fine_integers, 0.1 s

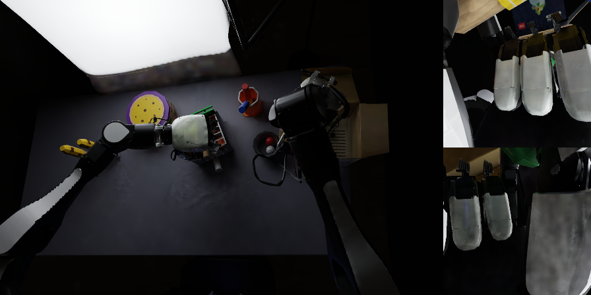R 516 -280 239, 24 64 -73, -54 72 45, 27, tips 40 97 68, 43 44 73, 22 73 5, 37 71 -9, 48 71 -25. L 465 -57 142, -66 -26 -71, 24 -96 13, 17, tips 44 -92 69, 44 -48 71, 22 -72 11, 34 -72 -3, 47 -70 -18. Camera 312 -245 867, 22 19 -96, 0 -98 -20
51554,-28004,23908,-6308,25079,8332,2724,3978,9723,6765,4292,4431,7275,2213,7345,472,3675,7132,-903,4825,7056,-2540,46536,-5735,14224,27041,2647,-10834,1675,4436,-9192,6865,4415,-4808,7105,2197,-7231,1091,3441,-7168,-330,4710,-7019,-1807

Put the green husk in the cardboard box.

51600,-30785,23864,-6491,26206,6500,0,3977,9737,6768,4292,4434,7274,2212,7345,472,3669,7131,-910,4825,7056,-2540,48521,-5615,14185,27004,4569,-11639,0,4427,-9204,6876,4415,-4758,7124,2195,-7231,1089,3439,-7168,-332,4704,-7019,-1813
